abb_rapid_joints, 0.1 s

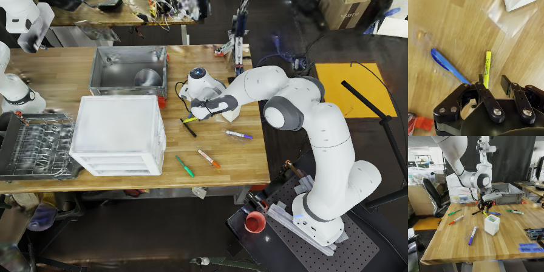R joints -6 48 14 -93 -15 140 -62, 677 69 29, -2 -1 -100, -96 27 1, 40. Camera 114 499 1229, 34 -28 -90, -62 -78 1
MoveAbsJ [-6.4,47.7,14.1,-93.3,-14.8,139.7,-61.7], vmax, fine, tool0;
g_MoveTo 40.3;

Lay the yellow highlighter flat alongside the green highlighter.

MoveAbsJ [-6.0,51.4,13.7,-90.9,-15.2,142.2,-61.9], vmax, fine, tool0;
g_MoveTo 40.0;
